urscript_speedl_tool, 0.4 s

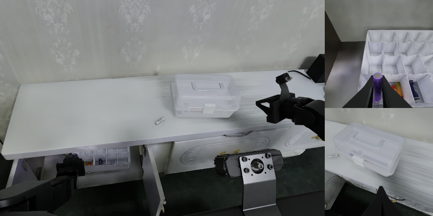R 381 504 515, -43 58 70, 85 -1 52, 0. L -268 898 500, -13 42 90, 99 -1 14, 12. Base. Camera 1022, 9 73 67, 99 -12 0

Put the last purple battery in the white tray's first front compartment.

speedl(in_tool([0.000, 0.000, 0.000, 0.00, 0.00, 0.00]), a=5) # right
rq_move(255) # right
speedl(in_tool([-0.033, -0.023, 0.049, 0.03, -0.55, 0.02]), a=5) # left
rq_move(255) # left
set_base([0.000, 0.000, 0.000])
